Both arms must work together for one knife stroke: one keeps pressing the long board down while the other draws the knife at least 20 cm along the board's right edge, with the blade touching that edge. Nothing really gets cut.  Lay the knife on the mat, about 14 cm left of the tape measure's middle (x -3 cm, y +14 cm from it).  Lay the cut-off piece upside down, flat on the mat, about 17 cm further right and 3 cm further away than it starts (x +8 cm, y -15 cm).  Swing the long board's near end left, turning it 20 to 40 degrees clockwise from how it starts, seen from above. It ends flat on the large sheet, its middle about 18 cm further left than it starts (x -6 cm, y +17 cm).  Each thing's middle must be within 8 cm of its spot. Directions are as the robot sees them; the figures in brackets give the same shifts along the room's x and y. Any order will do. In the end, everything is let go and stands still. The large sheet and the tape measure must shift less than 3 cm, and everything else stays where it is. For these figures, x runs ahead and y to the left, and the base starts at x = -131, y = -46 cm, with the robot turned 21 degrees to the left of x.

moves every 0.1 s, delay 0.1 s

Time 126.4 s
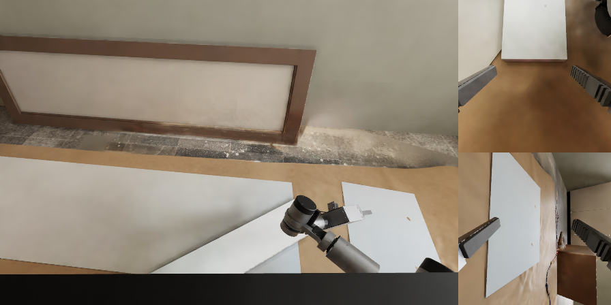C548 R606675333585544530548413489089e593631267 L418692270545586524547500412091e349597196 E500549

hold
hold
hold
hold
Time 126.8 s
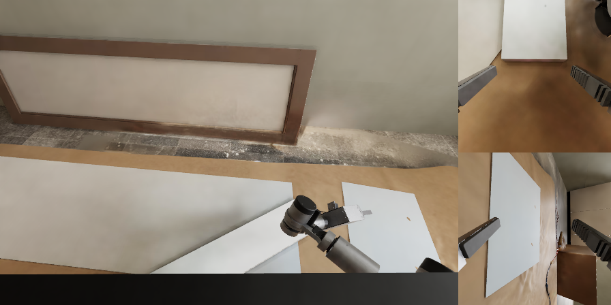C548 R606675333585544530548413489089e593631267 L418692270545586524547500412091e349597196 E500549

hold
hold
hold
hold
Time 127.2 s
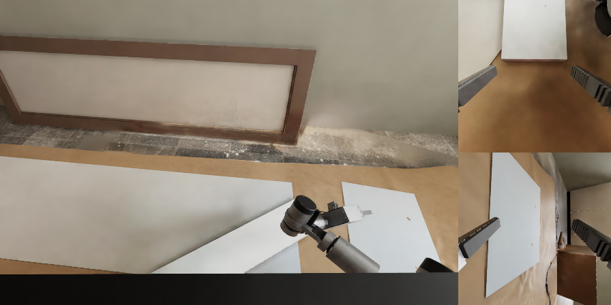C548 R606675333585544530548413489089e593631267 L418692270545586524547500412091e349597196 E500549

done
